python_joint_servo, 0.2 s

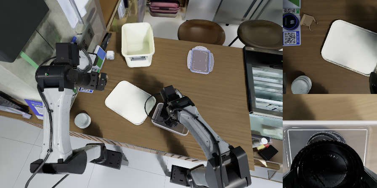R joints 34 89 64 -57 9 43, 263 -88 103, 21 -5 -98, -17 -99 2, 73. L joints 13 76 99 -84 5 11, 273 277 320, 49 1 -87, 1 -100 -1, 98. Camera -11 -10 873, 42 13 -90, 22 -98 -4
right.servo_j([0.585, 1.547, 1.115, -0.987, 0.161, 0.744])
right.gripper.move(0.073)
left.servo_j([0.226, 1.333, 1.725, -1.463, 0.096, 0.189])
left.gripper.move(0.098)

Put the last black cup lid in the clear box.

right.servo_j([0.612, 1.515, 1.107, -0.999, 0.184, 0.777])
right.gripper.move(0.067)
